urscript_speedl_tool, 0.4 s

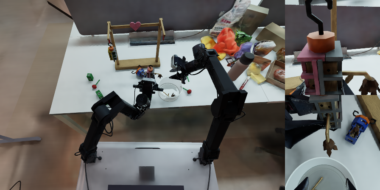R 158 684 511, -73 68 12, 16 1 99, 41. L 36 703 514, 17 -17 97, 98 -2 -18, 38. Camera 865, -1 87 48, 100 1 0

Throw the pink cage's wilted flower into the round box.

speedl(in_tool([0.000, 0.000, 0.000, 0.00, 0.00, 0.00]), a=5) # right
rq_move(131) # right
speedl(in_tool([0.001, 0.042, 0.005, -0.04, 0.03, 0.00]), a=5) # left
rq_move(255) # left
